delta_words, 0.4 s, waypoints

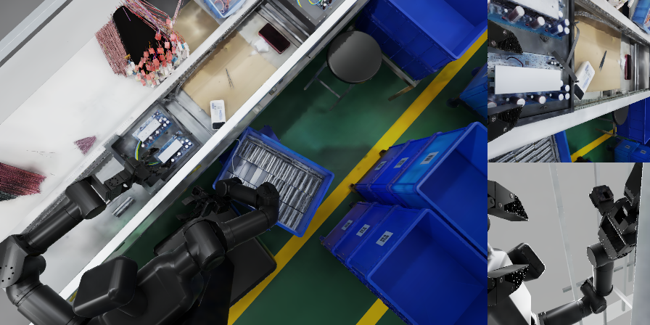R -245 970 -100, -56 -83 -5, -42 34 -84, 36. L -339 1046 121, 53 64 55, 71 0 -70, 38. Camera 1828, 0 100 9, 100 0 0

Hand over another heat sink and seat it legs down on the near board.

R right 0 tipaway 0 open 1 L up 5 near 1 cw 1 close 38
